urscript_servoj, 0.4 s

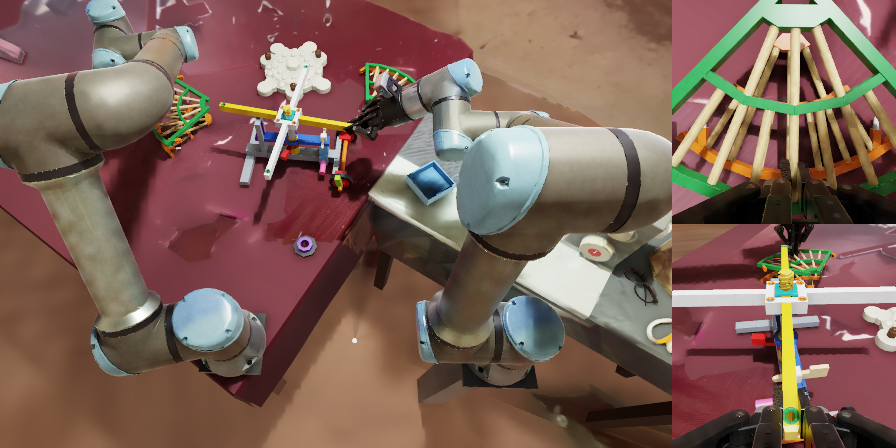R joints 91 -81 122 -145 -42 110, 497 36 184, 16 74 -65, 98 -21 0, 13. L joints 104 -54 80 -117 -90 -85, 651 601 80, 1 0 -100, -98 -18 -1, 8. Camera -198 44 975, 47 3 -88, 3 -100 -1
servoj([1.5839, -1.4194, 2.1300, -2.5329, -0.7415, 1.9127]) # right
rq_move(216) # right
servoj([1.8195, -0.9435, 1.3945, -2.0441, -1.5754, -1.4916]) # left
rq_move(232) # left

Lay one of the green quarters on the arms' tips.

rq_move(254) # right
servoj([1.8160, -0.9620, 1.3815, -2.0155, -1.5752, -1.4980]) # left
rq_move(255) # left
